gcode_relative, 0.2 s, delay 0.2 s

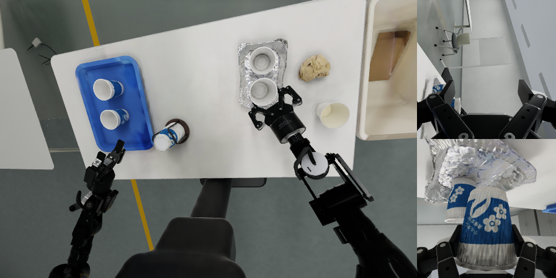R 451 -182 120, 66 48 -58, -55 83 5, 71. L 321 247 277, 83 -55 7, -8 -1 100, 85. Camera 502 -159 753, -30 22 -93, -6 -97 -22

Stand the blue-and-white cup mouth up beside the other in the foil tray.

T1 G91 G1 X-0.2 Y0.5 Z-5.9 A0.3 B0.0 C-0.1 S68.6
T2 G91 G1 X0.2 Y0.2 Z0.4 A0.0 B0.0 C0.0 S85.7
